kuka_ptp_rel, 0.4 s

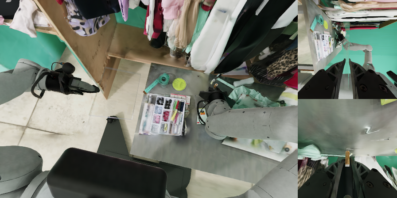R joints -167 52 106 -109 -55 42 35, 482 -270 24, 79 -7 -60, 9 100 -1, 22. L joints 63 -6 -27 -94 -103 53 -68, 291 194 201, 3 -100 -7, 0 -7 100, 15. Camera 105 -40 767, 32 7 -94, 23 -97 0

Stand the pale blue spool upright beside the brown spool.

R: PTP_REL {A1 17.73, A2 -2.94, A3 -1.27, A4 -13.73, A5 9.66, A6 -17.44, A7 1.27}
R: GRIP(14.1)
L: GRIP(0.0)
